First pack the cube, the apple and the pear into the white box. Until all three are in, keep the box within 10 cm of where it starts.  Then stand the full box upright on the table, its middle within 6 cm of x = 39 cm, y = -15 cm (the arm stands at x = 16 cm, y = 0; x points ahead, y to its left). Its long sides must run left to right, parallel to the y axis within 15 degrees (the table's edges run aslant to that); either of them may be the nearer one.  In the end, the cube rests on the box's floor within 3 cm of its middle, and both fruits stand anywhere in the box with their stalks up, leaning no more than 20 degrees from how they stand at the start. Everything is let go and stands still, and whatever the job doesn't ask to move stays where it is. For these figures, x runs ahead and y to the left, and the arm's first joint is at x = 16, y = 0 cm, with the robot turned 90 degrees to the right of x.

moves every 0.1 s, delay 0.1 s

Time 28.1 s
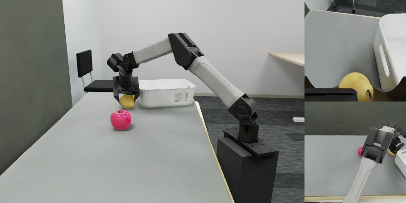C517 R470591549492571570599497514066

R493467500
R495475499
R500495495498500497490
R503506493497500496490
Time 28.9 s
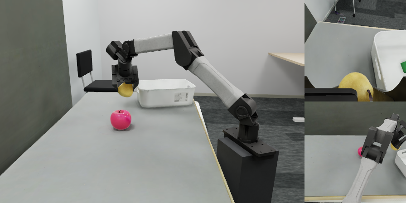C517 R468578550491569572599499514066

R497510497
R498511497
R499511497
R500507499
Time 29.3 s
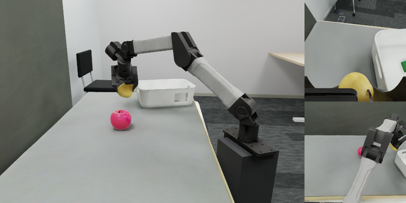C517 R468579549491570571599498514066

hold
R499496502
R499495502
R499496501
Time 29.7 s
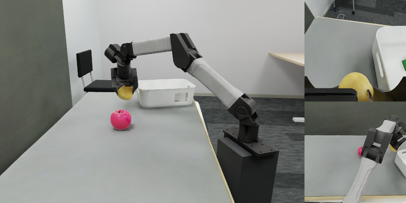C517 R468581549492571570599497514066

R500498501
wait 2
R500493501501500501490
R500488501502500501490
R500472501505499502490
R500457500508499502490
R502449493507494502490
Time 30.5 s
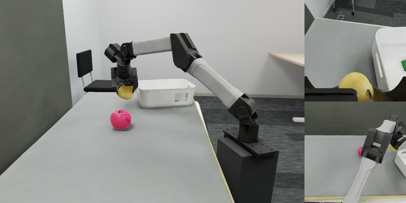C517 R468581549493570571599496513066

R505442486507488501490
R510447475504479500490
R511458469501472500490
R508477465501466500490
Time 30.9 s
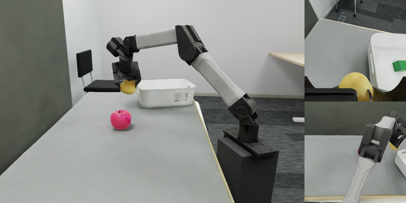C517 R473572544490569572597491522066

R504492463501462500490
R503504461503459501490
R499506461505458503490
R494508468507463506490
